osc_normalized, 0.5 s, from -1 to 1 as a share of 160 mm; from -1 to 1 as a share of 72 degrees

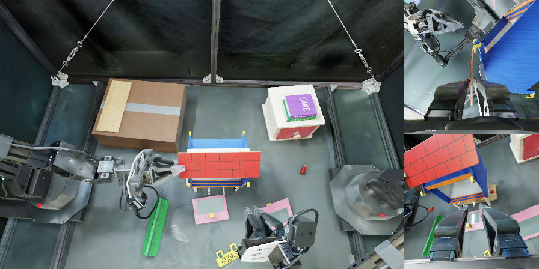R -70 -101 182, 84 31 -44, 12 -90 -42, 16. L 19 72 229, 4 -100 2, 76 2 -65, 4. Camera -154 8 792, 42 3 -91, 3 -100 -1

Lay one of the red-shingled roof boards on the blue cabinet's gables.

[0.000, 0.000, 0.000, 0.000, 0.000, 0.000, 0.46, 0.014, -0.004, -0.078, -0.008, 0.011, -0.003, 1.00]
